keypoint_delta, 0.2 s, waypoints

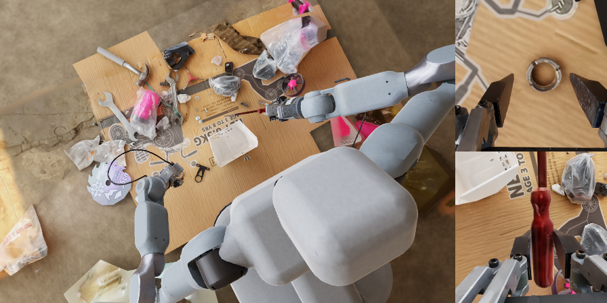R 172 1226 274, -37 91 18, -15 -25 96, 23. L -219 1418 23, 17 96 22, 75 1 -66, 59. Camera 1444, 1 100 9, 100 -1 0

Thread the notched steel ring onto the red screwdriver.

R500500500496494522504506478 L501505500503500497496500503
